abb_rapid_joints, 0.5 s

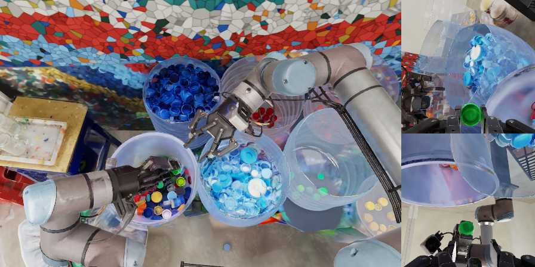R joints 93 -63 68 -42 -32 -147, 509 7 367, -48 82 -31, -86 -51 0, 50. L joints 61 -88 118 -165 -130 -66, 485 73 340, 18 -82 -54, -26 49 -83, 28. Camera 299 41 1005, 37 -9 -92, -23 -97 0
T_ROB_R: MoveAbsJ [93.3,-62.5,67.5,-41.6,-32.3,-147.2], vmax, fine, tool0;
T_ROB_R: g_MoveTo 49.7;
T_ROB_L: MoveAbsJ [60.9,-87.9,117.8,-165.4,-129.5,-66.3], vmax, fine, tool0;
T_ROB_L: g_MoveTo 28.3;

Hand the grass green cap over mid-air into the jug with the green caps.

T_ROB_R: MoveAbsJ [94.2,-63.1,68.4,-42.9,-31.5,-146.2], vmax, fine, tool0;
T_ROB_R: g_MoveTo 50.5;
T_ROB_L: MoveAbsJ [60.7,-87.3,118.5,-171.1,-130.9,-68.7], vmax, fine, tool0;
T_ROB_L: g_MoveTo 0.0;
